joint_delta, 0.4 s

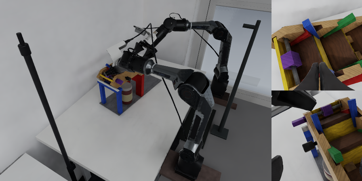R joints 28 101 -96 41 47 -43, 386 29 295, 38 73 -57, 83 -54 -13, 88. L joints -6 92 -83 -41 46 33, 436 152 277, 60 -50 -62, -46 -85 25, 0. Camera -27 787 775, 38 -68 -63, -87 -49 0

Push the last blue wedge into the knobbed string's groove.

R500500500500500500501 L486491530491474501500
